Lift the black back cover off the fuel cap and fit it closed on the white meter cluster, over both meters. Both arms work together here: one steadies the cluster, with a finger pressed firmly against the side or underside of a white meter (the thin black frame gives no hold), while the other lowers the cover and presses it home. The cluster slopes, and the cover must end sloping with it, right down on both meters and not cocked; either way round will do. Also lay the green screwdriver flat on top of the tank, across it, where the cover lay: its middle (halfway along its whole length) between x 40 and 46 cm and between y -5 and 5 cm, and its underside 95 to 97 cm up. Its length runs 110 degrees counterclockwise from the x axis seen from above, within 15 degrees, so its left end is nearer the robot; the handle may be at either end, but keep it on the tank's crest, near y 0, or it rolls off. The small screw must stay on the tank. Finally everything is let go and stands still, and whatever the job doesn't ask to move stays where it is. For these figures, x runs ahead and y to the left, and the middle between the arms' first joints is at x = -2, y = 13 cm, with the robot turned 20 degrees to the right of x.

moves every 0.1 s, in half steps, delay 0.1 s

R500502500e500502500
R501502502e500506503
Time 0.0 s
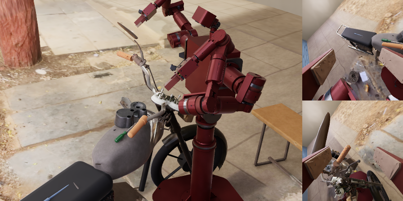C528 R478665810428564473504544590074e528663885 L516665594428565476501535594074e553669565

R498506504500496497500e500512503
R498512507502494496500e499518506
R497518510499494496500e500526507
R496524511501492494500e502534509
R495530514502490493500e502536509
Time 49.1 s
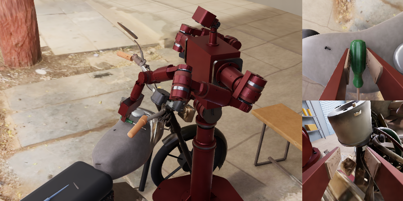C528 R547763742452524416413500550040e634700820 L466749672467592522553499585023e534654607

L501506502498500494490
L501506502496500495490
L500506500496500495490
L500504500
L501504502498500497490
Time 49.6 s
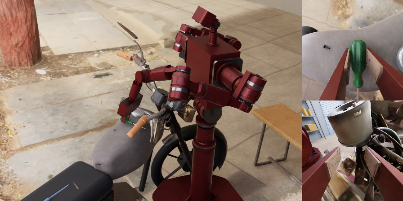C528 R547763742452524416413500550040e634700820 L466750671471594519553499585023e533656609

L500506500496500495490
L500506500498500494490
L501506502
L501506502498500497490
L500504500
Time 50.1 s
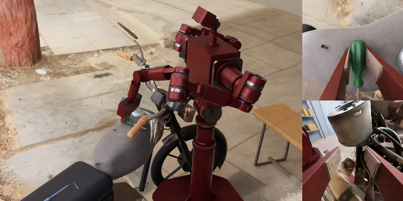C528 R547763742452524416413500550040e634700820 L466752672475595517553499585023e532658611

L500504500
L500504500499500498490
L500504500
L500506500
L500506500
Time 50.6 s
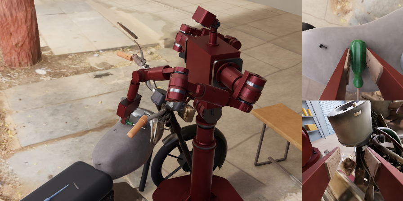C528 R547763742452524416413500550040e634700820 L467753672476596516553499585023e531659612

L500504500
L500504503
L500500500
L500500500
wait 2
L500502500500500500522
L500502500500500500522
L500500500500500500510
hold
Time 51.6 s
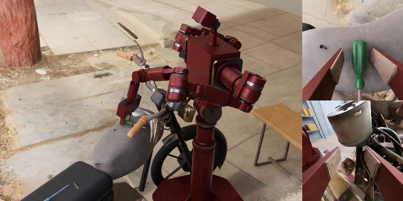C528 R547763742452524416413500550040e634700820 L466753671476596516553499585044e532659612

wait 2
L506480498
L511460494
L507444492
L505438494
L506428495500500500520
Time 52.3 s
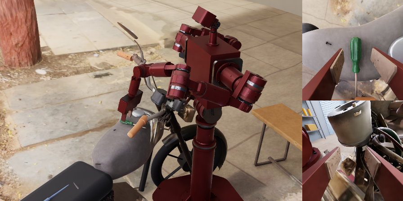C528 R547763742452524416413500550040e634700820 L469745671477596516553499585044e534654611

L504416495500500500520
L502426496
L503442498
L502470499
L499492498
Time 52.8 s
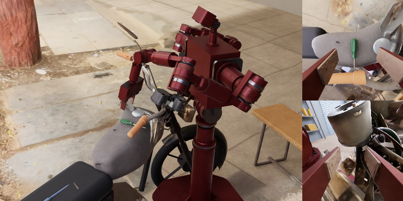C528 R547763742452524416413500550040e634700820 L470727670477596516553499585064e537647609

hold
hold
hold
hold
hold
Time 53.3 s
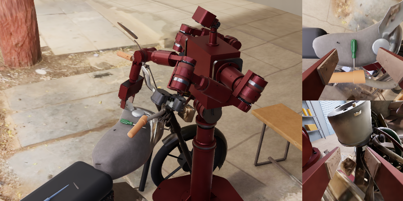C528 R547763742452524416413500550040e634700820 L470726670476596516553499585064e538646609

hold
hold
hold
hold
hold
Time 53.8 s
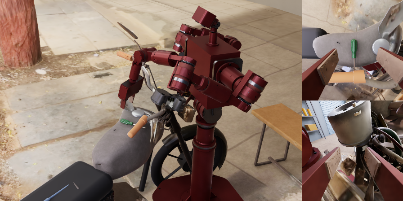C528 R547763742452524416413500550040e634700820 L470726670476596516553499585064e538646609

hold
hold
hold
hold
hold
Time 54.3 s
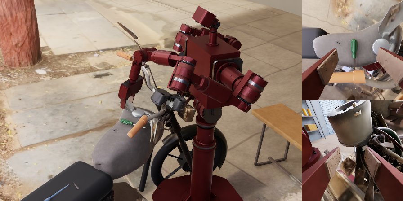C528 R547763742452524416413500550040e634700820 L470726670476596516553499585064e538646609

done
